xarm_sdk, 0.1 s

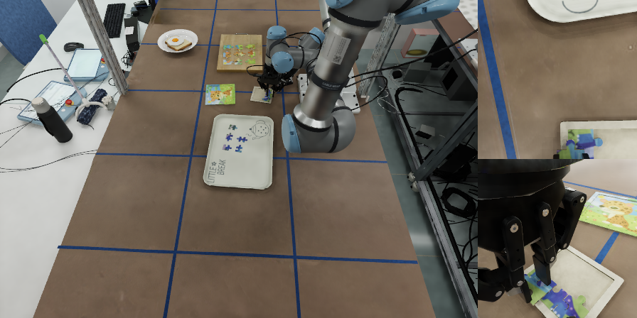R 247 -23 18, 64 42 -64, 55 -84 0, 0. L 265 37 28, 1 0 -100, 98 -21 1, 25. Camera 375 1115 984, 3 -59 -81, -100 -3 -1
right.set_servo_cartesian([246.9, -23.0, 18.1, 179.9, -49.9, 33.4])
right.set_gripper_position(0)
left.set_servo_cartesian([264.9, 36.6, 28.1, 179.7, -0.1, 77.9])
left.set_gripper_position(246)

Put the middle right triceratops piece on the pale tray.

right.set_servo_cartesian([246.9, -23.0, 18.1, 179.8, -49.8, 33.4])
right.set_gripper_position(2)
left.set_servo_cartesian([264.8, 36.7, 31.3, 179.7, 0.0, 77.8])
left.set_gripper_position(115)
